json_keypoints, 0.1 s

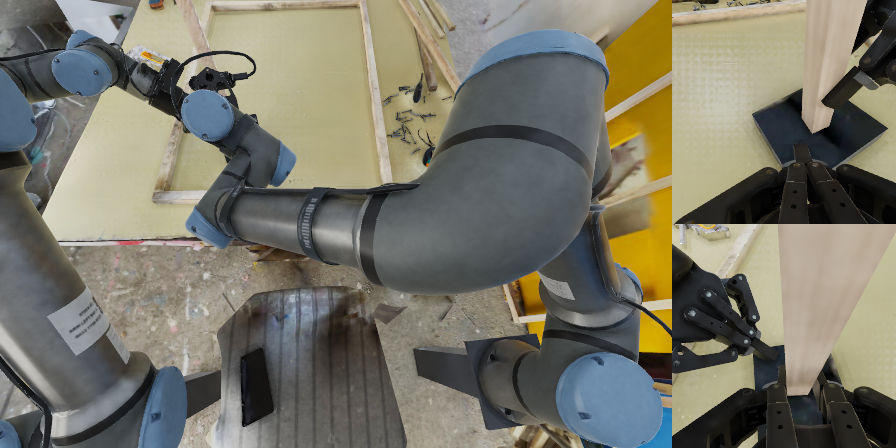R 643 179 54, 62 11 -78, 18 -98 0, 25. L 678 224 11, -19 -76 -62, -98 20 5, 0. Camera 116 -9 648, 37 -8 -93, -9 -99 5
{"right": {"points": [569.0, 165.1, 147.0, 639.0, 201.0, 53.6, 646.9, 156.8, 53.4]}, "left": {"points": [700.3, 314.5, 86.1, 668.0, 225.6, 11.6, 687.6, 221.5, 10.6]}}

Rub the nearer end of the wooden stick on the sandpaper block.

{"right": {"points": [571.5, 158.4, 147.8, 643.7, 182.1, 54.4, 647.3, 162.0, 54.3]}, "left": {"points": [698.3, 313.7, 83.1, 665.2, 225.2, 8.5, 684.7, 221.1, 7.4]}}
